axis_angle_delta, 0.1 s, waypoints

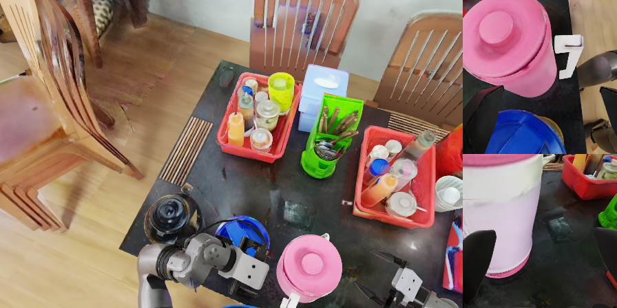R 191 -293 212, 55 78 -29, 83 -54 11, 80. L 160 -42 283, -17 -71 -68, -90 39 -19, 80. Camera 59 16 1079, 44 2 -90, 3 -100 -1

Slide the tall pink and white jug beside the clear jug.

right position: -0.6 -1.6 0.8; rotation: -0.34 -0.21 -0.92 3.0; gripper: 8.0
left position: 0.6 0.8 2.1; rotation: -0.82 0.22 0.53 3.0; gripper: 8.0
